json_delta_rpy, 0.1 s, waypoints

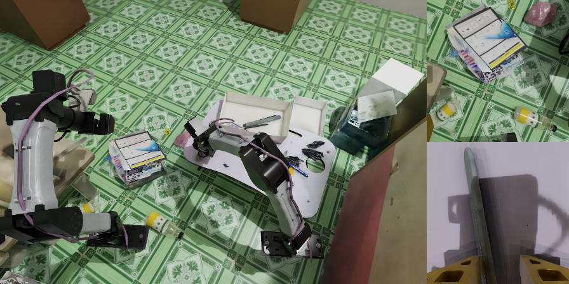R 383 24 17, 41 10 -90, -37 -89 -27, 26. L 274 351 310, 45 -2 -89, -2 -100 1, 94. Camera -127 -47 896, 52 3 -85, 5 -100 -1

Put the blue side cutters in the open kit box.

{"right": {"position": {"x": 3.3, "y": -2.2, "z": 4.6}, "rotation": {"roll": 0.8, "pitch": -1.0, "yaw": -0.7}}, "left": {"position": {"x": 0.0, "y": 0.0, "z": 0.1}}}
